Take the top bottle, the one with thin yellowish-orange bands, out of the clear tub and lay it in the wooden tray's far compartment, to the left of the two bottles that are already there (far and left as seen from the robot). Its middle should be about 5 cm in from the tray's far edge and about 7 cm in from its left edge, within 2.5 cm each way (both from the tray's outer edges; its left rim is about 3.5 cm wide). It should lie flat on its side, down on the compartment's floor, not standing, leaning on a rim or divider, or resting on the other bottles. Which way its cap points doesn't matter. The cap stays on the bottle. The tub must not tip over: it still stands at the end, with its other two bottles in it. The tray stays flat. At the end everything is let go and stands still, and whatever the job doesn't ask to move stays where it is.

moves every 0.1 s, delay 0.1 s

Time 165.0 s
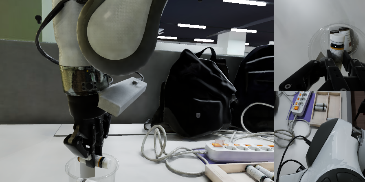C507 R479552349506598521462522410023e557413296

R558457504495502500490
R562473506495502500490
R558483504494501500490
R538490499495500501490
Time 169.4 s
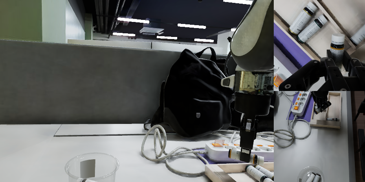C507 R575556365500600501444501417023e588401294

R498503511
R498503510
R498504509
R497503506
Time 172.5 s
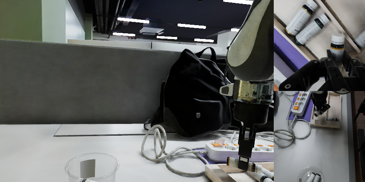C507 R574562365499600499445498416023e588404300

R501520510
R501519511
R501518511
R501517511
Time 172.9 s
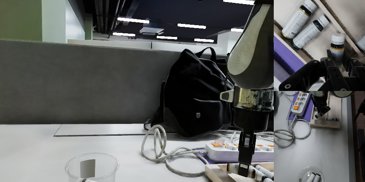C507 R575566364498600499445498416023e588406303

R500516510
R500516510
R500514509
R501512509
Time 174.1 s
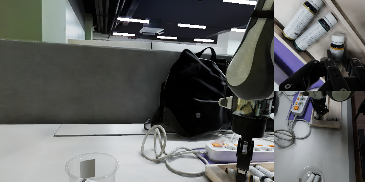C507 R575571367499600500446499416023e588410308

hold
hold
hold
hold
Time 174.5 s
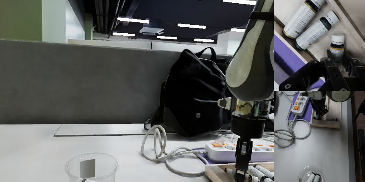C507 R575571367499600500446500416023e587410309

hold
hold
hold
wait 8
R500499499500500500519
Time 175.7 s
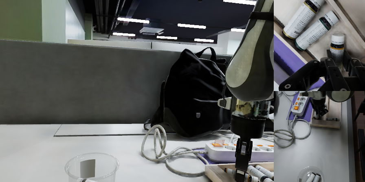C507 R575571367499600500446500416023e587410309

R500499499500500500519
R500499499500500500519
R500499499500500500511
hold
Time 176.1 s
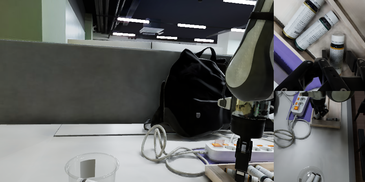C507 R575571367499600500446500416041e587410308

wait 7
R500490500
R500480500
R500458499
R500440498
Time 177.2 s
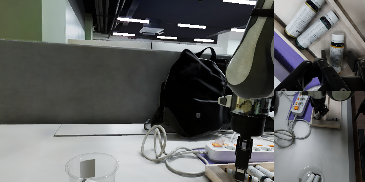C507 R575569368499600501446500416043e588408306

R500425496499500501540
R500418495499501501540
R501439493499501501540
R501463492499501501533
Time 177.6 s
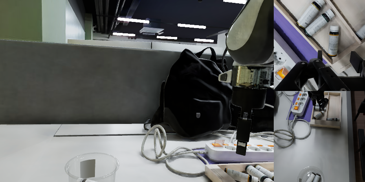C507 R575550369500600501446501416059e589400292

R500486492499500502523
R500500493498501502514
R499504495498501502500
R499503498498501502500
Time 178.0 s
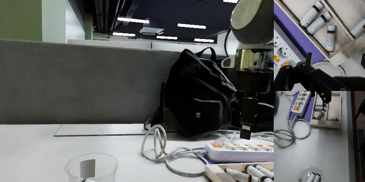C507 R575543367500600502446502416088e590397283

R498502500
R499501502
R499501502
R499501503
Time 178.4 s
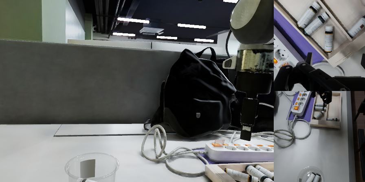C507 R575543366499600501444500417088e590397283

R499501503
R499501503
R499501503
R500500502
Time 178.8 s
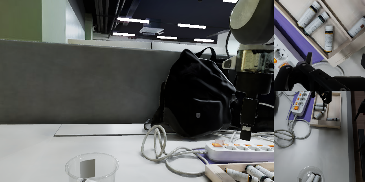C507 R575543367499600501445500416088e590397284

hold
hold
hold
hold
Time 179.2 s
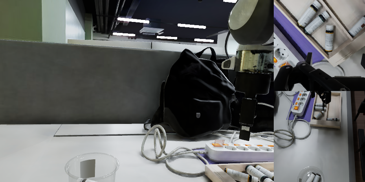C507 R575543367499600500445500416088e590397284

hold
hold
hold
hold
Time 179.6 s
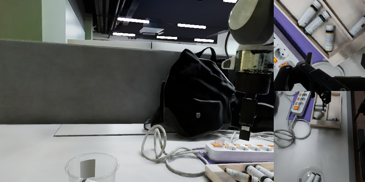C507 R575543367499600500445500416088e590397284

hold
hold
hold
hold
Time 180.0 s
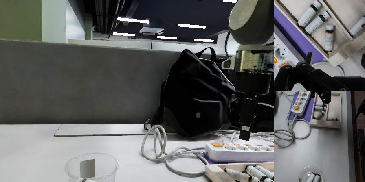C507 R575543367499600500445500416088e590397284

hold
hold
hold
hold
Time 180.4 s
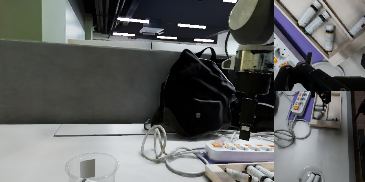C507 R575543367499600500445500416088e590397284

done
